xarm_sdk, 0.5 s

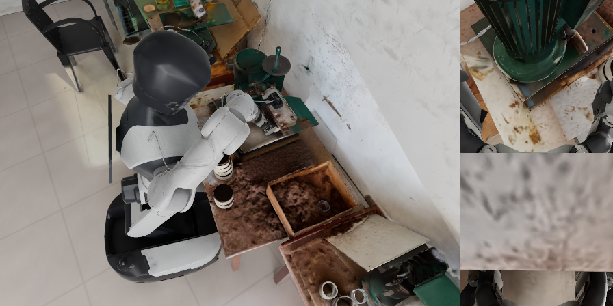R 444 86 278, 61 13 -79, 19 -98 -1, 83. L 255 440 306, 74 -33 -58, -40 -91 -1, 120. Camera 111 -649 1317, 11 51 -85, 98 -21 -1
right.set_servo_cartesian([443.5, 86.4, 278.4, -179.5, -38.3, 10.9])
right.set_gripper_position(585)
left.set_servo_cartesian([255.1, 439.9, 306.1, -179.4, -54.2, -24.3])
left.set_gripper_position(850)

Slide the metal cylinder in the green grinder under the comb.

right.set_servo_cartesian([439.3, 85.6, 277.4, -180.2, -38.2, 11.6])
right.set_gripper_position(299)
